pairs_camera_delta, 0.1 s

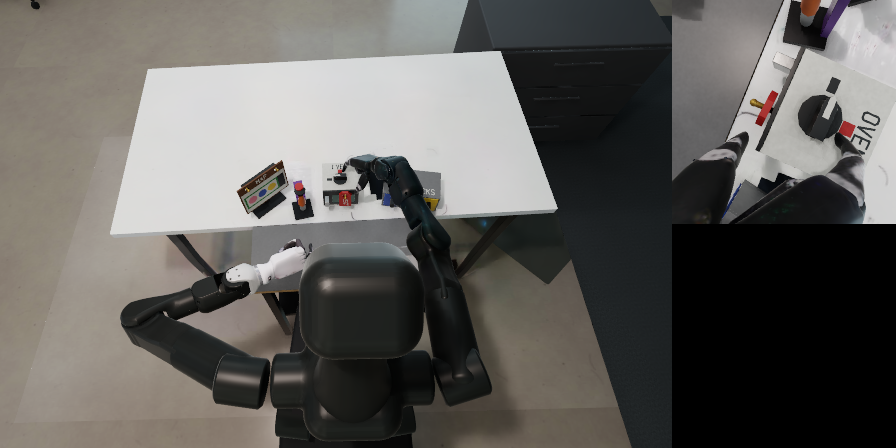R 47 -133 1263, -32 57 75, -43 -80 42, 78, tips 0 78 171, 1 168 178, -12 94 122, -29 102 125, -46 106 121. L -103 61 1144, 10 -65 75, 99 13 -2, 43, tips -3 100 159, -3 166 162, 11 110 106, 31 106 108, 49 108 108. Camera 1174, -1 -46 -89

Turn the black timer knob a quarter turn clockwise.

R: position x=-1 y=+1 z=+1 rotation rx=+0.3 ry=+0.2 rz=-0.5 grip=+5 thumb thumb_x=+0 thumb_y=+1 thumb_z=+0 index index_x=+0 index_y=+0 index_z=+0 middle middle_x=+0 middle_y=+0 middle_z=+0 ring ring_x=+0 ring_y=+0 ring_z=+0 | L: position x=+0 y=+0 z=+0 rotation rx=+0.1 ry=-0.1 rz=+0.1 grip=+4 index index_x=+0 index_y=-1 index_z=+0 middle middle_x=+0 middle_y=+0 middle_z=+0
